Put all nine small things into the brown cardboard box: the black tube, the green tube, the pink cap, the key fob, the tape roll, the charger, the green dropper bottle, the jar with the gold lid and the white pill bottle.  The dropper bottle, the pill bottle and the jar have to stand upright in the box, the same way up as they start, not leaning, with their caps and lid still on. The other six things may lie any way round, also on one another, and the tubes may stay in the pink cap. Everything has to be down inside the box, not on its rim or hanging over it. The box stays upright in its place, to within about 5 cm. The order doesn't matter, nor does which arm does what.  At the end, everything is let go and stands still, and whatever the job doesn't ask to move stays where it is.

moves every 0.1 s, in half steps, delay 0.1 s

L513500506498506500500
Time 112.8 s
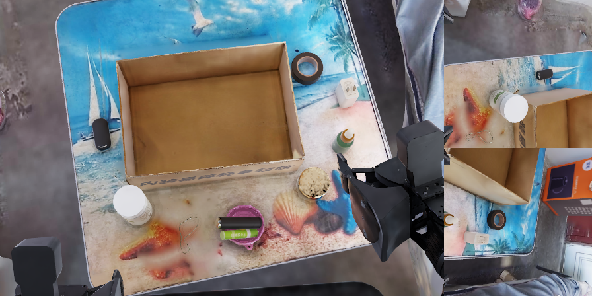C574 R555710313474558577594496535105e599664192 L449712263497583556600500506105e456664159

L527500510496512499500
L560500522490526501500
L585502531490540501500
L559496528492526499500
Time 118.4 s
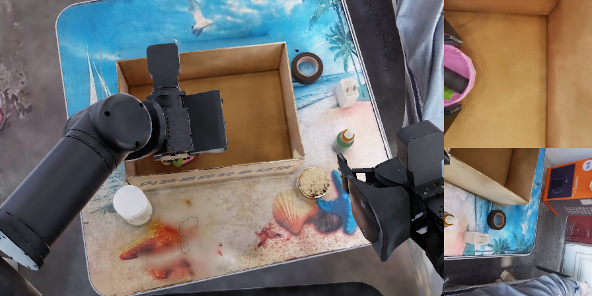C574 R555710313474558577594496535105e599664192 L481744322497598519599500514068e441651252

L500508500
hold
hold
hold
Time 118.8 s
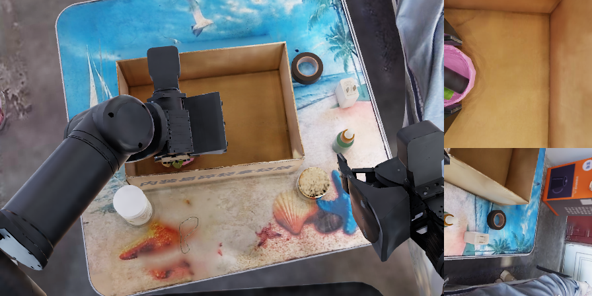C574 R555710313474558577594496535105e599664192 L481745322497598519599500514068e442651252

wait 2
L500500500500500500515
L500498500500500500515
L500482500500500500512
L500464500
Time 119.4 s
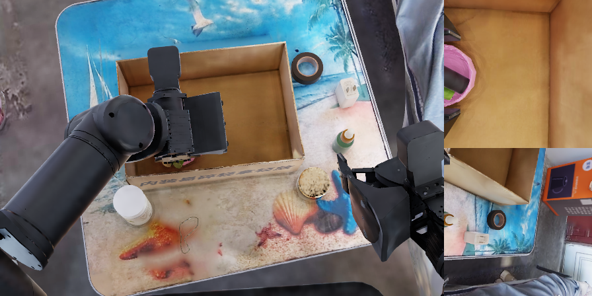C574 R555710313474558577594496535105e599664192 L481744322497598519599500514079e441651252

L502422500
L502390502
L489382509504524497500
L472390511506544499500
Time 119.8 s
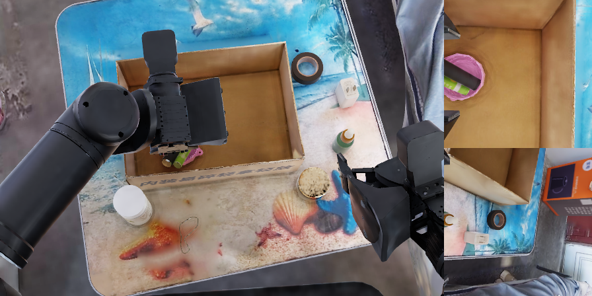C574 R555710313474558577594496535105e599664192 L481729321498598519599500511081e434648251

L450416512506556501500
L448440511506564499500
L438464508506566501500
L438474508506566501500
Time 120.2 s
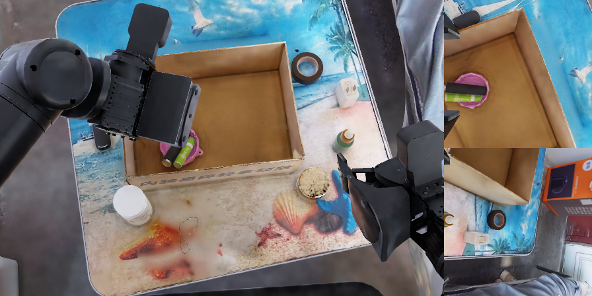C574 R555710313474558577594496535105e599664192 L472714323509597522595498469081e424636254

L441488504506568501500
L437498502506572501500
L434512499504578501500e452442484
L430522497504580501500e458458480
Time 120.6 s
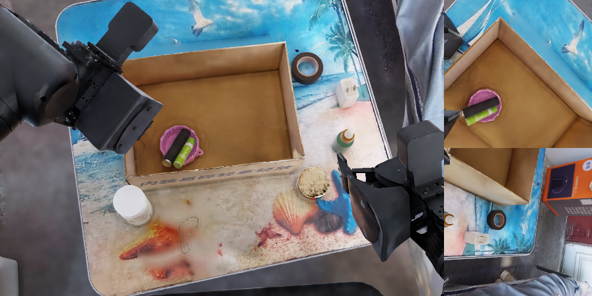C574 R555710313474558577594496535105e599664192 L462712325520596520573499431081e416626254

L428546493502578500500e472482482
L430564493500568500500
L450588496498542500500
L466604498500522500500
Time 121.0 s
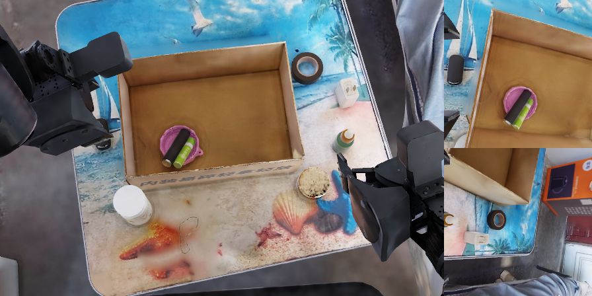C574 R555710313474558577594496535105e599664192 L450721326530595510529501404081e412623252

L487588492498508500500
L489560493
L496526499
L498510500
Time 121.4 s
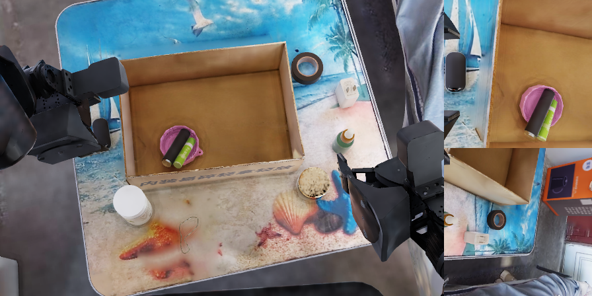C574 R555710313474558577594496535105e599664192 L448735325531595507523500403081e419631253

hold
hold
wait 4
L498518502500502500500
L498536504500504500500
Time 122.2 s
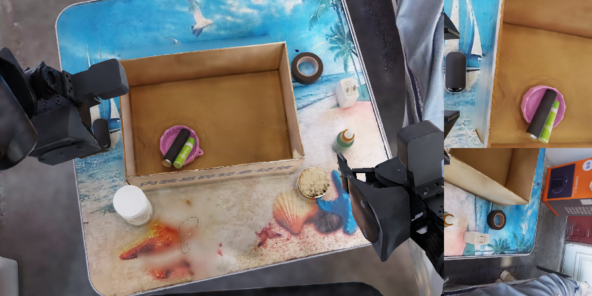C574 R555710313474558577594496535105e599664192 L447737326531595507522500403081e420633254

L496548499
L492548499
L492534497
L492520497
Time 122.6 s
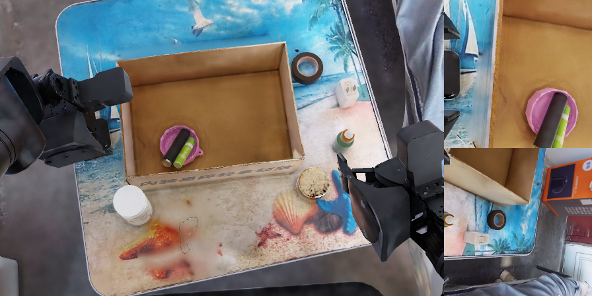C574 R555710313474558577594496535105e599664192 L448745326531595507521500402081e427638255

L496506499500500502460
L498500500500500500460
L500498500500500500460
L496498498500500500460
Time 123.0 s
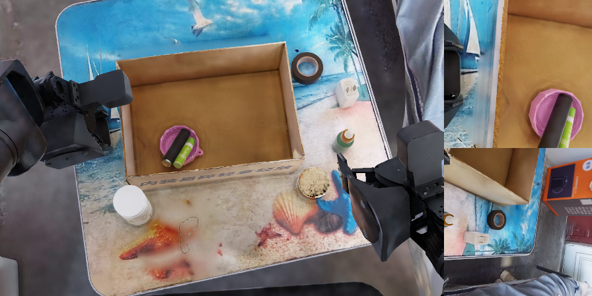C574 R555710313474558577594496535105e599664192 L447746326531595507521500402056e429639255

L498498498500500500460
L498498500500500500460e504504499
hold
hold
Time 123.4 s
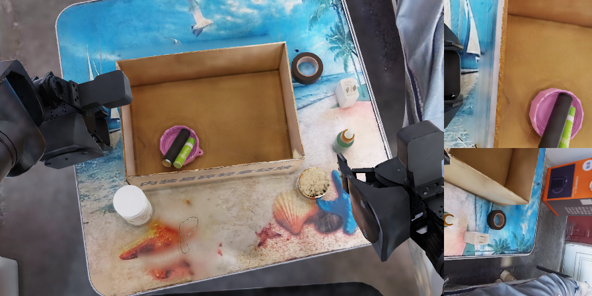C574 R555710313474558577594496535105e599664192 L447746326531595507520501402056e428639255

L496500498
L494500497
hold
hold
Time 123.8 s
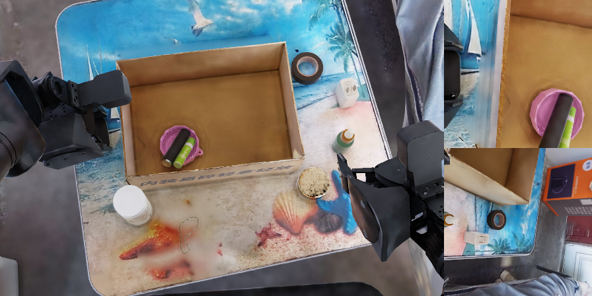C574 R555710313474558577594496535105e599664192 L447746326531595507521501402056e427639254

hold
L500484500
L500470500
L501426504
L506390503
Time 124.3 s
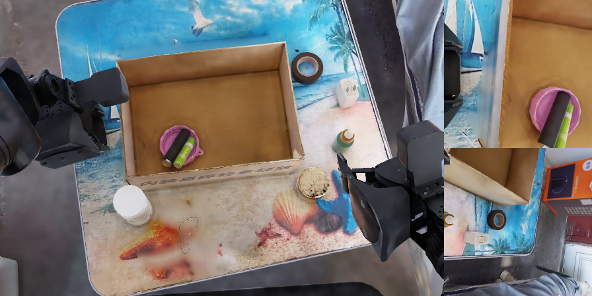C574 R555710313474558577594496535105e599664192 L446742325530595506521500402056e423636254

L519368509502494500490
L535364509500486498490
L567392515502470498490
L582422521502456498490e511498511
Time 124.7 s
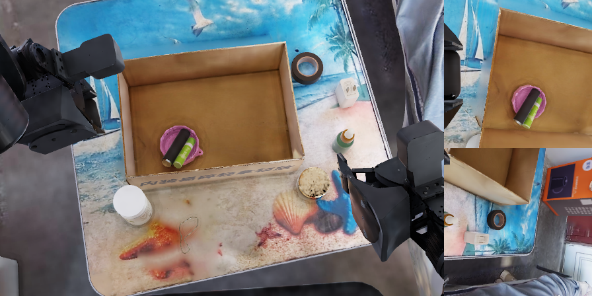C574 R555710313474558577594496535105e599664192 L449717327529595509532500405056e413624252

L605468516500448498490e542540521
L611498518501440496490
L609530512499440496490
L599548515499438496490
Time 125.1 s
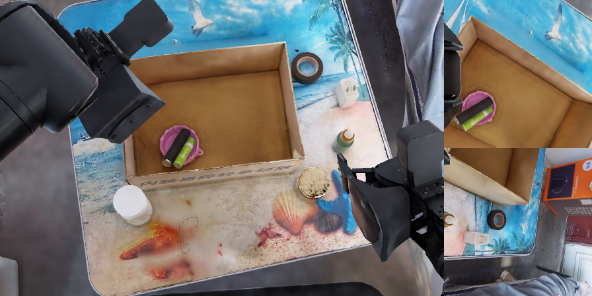C574 R555710313474558577594496535105e599664192 L471713332520595524571503429056e425632256

L590580510497442496490
L582602507497448496490
L552612501497464496490
L533610496497478496490
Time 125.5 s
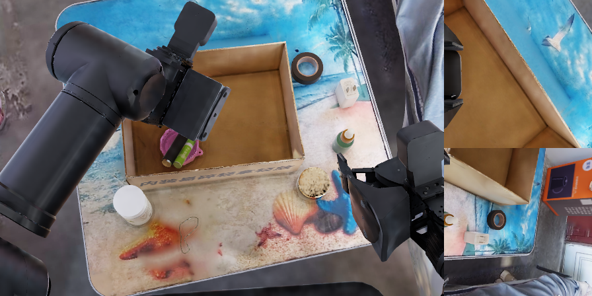C574 R555710313474558577594496535105e599664192 L487728334513595529590501456056e444646257

L504582499498490502490
L503556492
L496530499
L496516499
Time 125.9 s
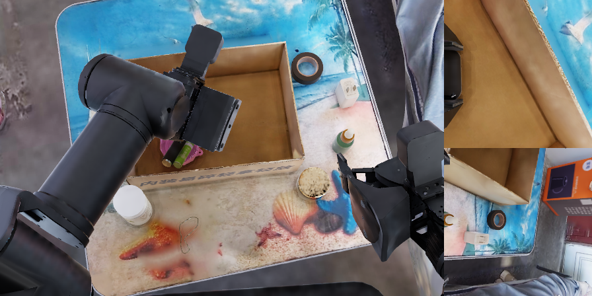C574 R555710313474558577594496535105e599664192 L489743334512595529593500462056e453649257

L500504502
hold
hold
hold
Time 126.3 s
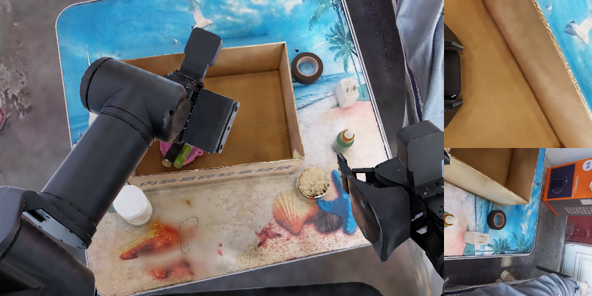C574 R555710313474558577594496535105e599664192 L489745334512595529593500462056e454649257

hold
L502498502500500500519
L502500500500500500519
L500480498500500500516
L499460496500498500506
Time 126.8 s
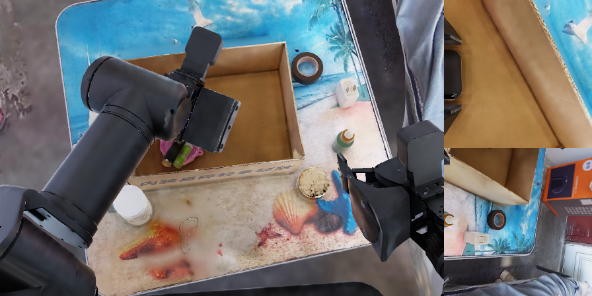C574 R555710313474558577594496535105e599664192 L489744334511595529593500462071e453650256

L490420483502494498500
L483390463502492496500
L467386439507486495500
L458394420509478493500e431552408
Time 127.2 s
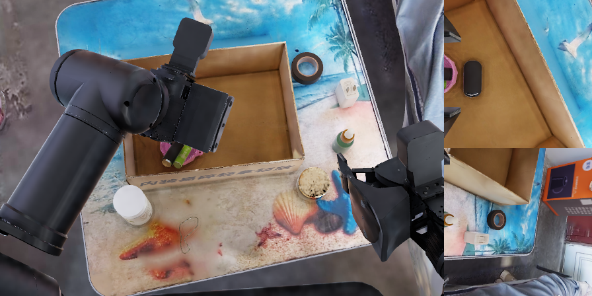C574 R555710313474558577594496535105e599664192 L485727328509595531595502468075e442653249

L443434394509474493500e427554382
L430460384510472497500
L435492377508472497500
L438506383510472497500
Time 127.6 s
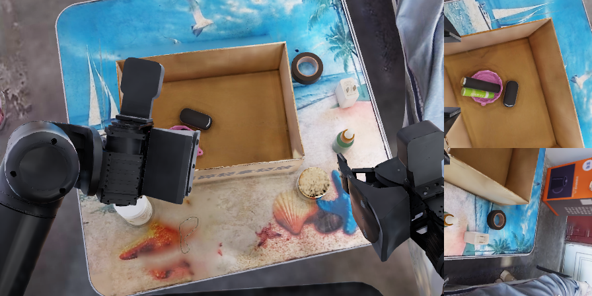C574 R555710313474558577594496535105e599664192 L472714307504592538599501487075e429663226

L454516415506480499500e458502386
L475520446502488498500e475494430
L489510478
L497504490
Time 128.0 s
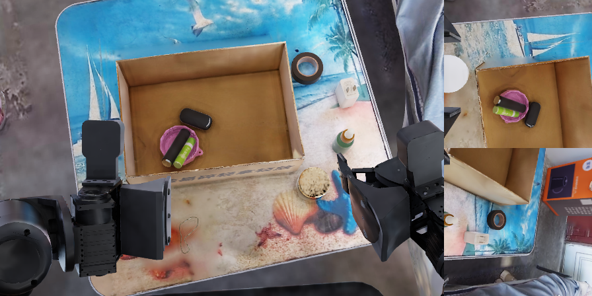C574 R555710313474558577594496535105e599664192 L464718292500591542600500500075e422665205

hold
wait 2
L498514500
L498528500
L500550498
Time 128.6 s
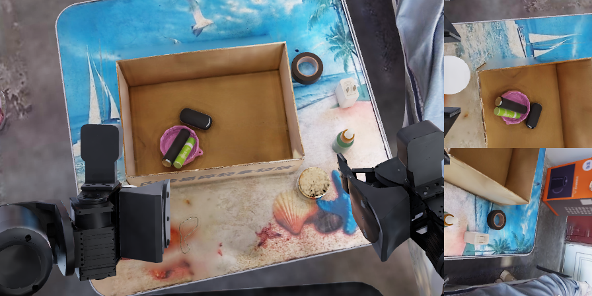C574 R555710313474558577594496535105e599664192 L463719293500590543600500500075e422665204

L502566496
L503556494
L501540492
L501522496
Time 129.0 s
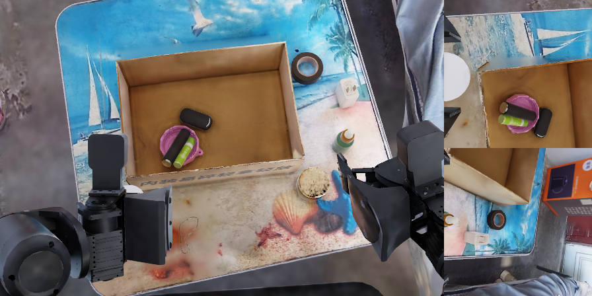C574 R555710313474558577594496535105e599664192 L463729293500590543600500500075e423665203

L501516496
L500508498500502500460
L500502498500502500460
L500500498500500500460
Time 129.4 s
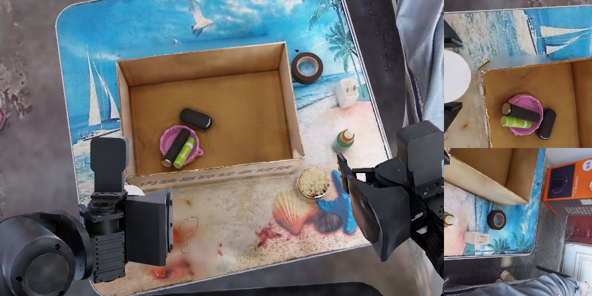C574 R555710313474558577594496535105e599664192 L463732292500591542600500500057e423666203

L500500498500500500460
L500500500500500500460
L500500500500500500460
hold
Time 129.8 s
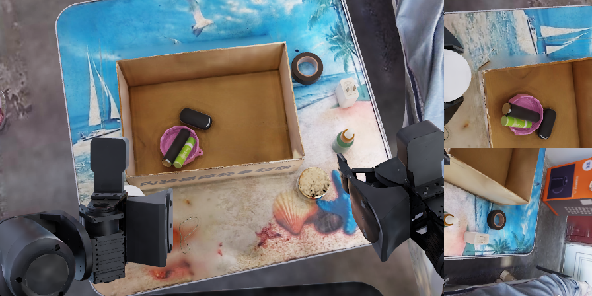C574 R555710313474558577594496535105e599664192 L464732292501591542600500500050e423665203

L500488498
L501474496
L500434498
L498402500
L499380508
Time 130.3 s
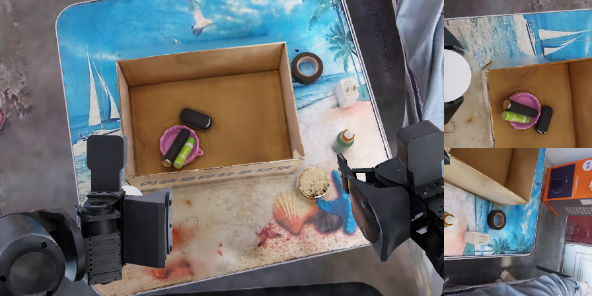C574 R555710313474558577594496535105e599664192 L464723291500591541600500500050e422665203

L499374508
L503396521
L502420533504500501490
L511446574502494502490e489470585
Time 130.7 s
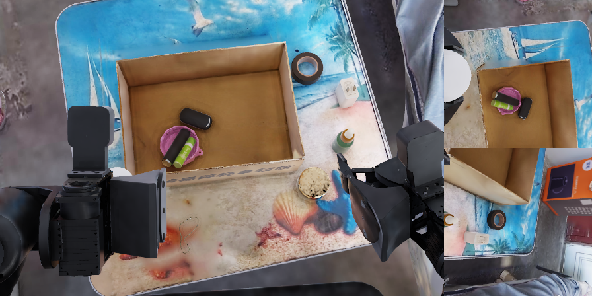C574 R555710313474558577594496535105e599664192 L464700293500591542600500500050e421663211

L520462611500492500490e503464615
L520492628500492502490
L524518630500490502490
L523550620498490502490e549476591
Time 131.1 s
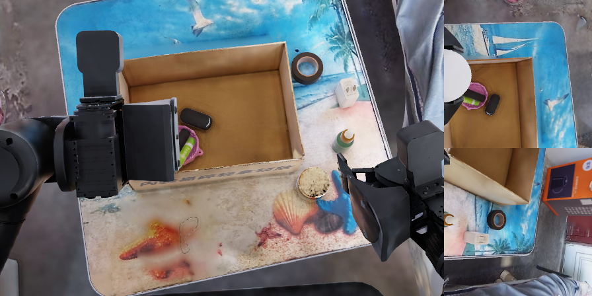C574 R555710313474558577594496535105e599664192 L468695315498590543600499506050e424658231

L518568613498492502490e546472581
L510594592498492502490
L510610576498494502490
L502608545
